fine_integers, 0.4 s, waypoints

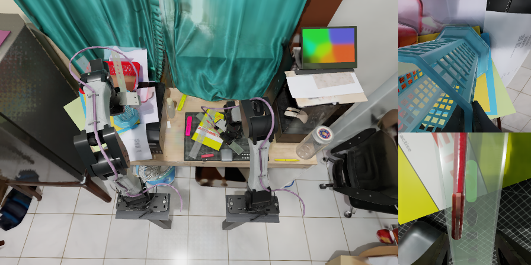R 339 -152 44, 0 1 -100, 71 -70 -1, 39. L 330 327 326, 23 7 -97, -94 -26 -24, 5. Camera -154 3 1081, 46 0 -89, 2 -100 1
33874,-15213,4422,-28874,-12113,-19,3870,33043,32654,32631,-23470,17750,-2090,528

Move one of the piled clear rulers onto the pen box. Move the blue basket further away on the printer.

34206,-15151,5745,-28904,-12121,-260,3314,33442,32741,33426,-23283,17613,-2305,0
